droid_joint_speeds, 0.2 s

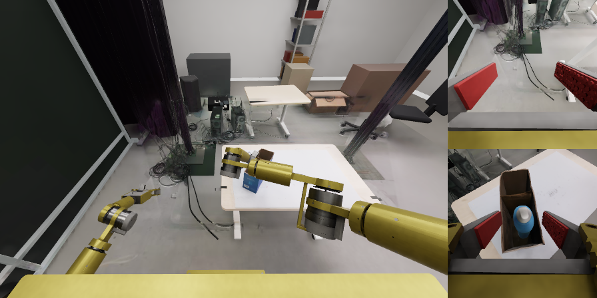R joints -43 114 -165 41 1 -91 -73, 641 -182 221, 50 -43 -75, -65 -76 0, 66. L joints -78 -90 106 -107 19 52 -21, 555 431 97, 73 3 -69, 2 -100 -2, 83. Torso joints 253. Base. Camera 61 1 869, 73 1 -68, 0 -100 -1

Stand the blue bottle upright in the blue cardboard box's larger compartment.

[0.02, 0.08, 0.10, 0.42, -0.08, -0.50, -0.05, 0.03, 0.00, 0.00, 0.00, 0.00, 0.00, 0.00, 0.00, 0.00, 0.000, 0.000, 0.000, 0.00]
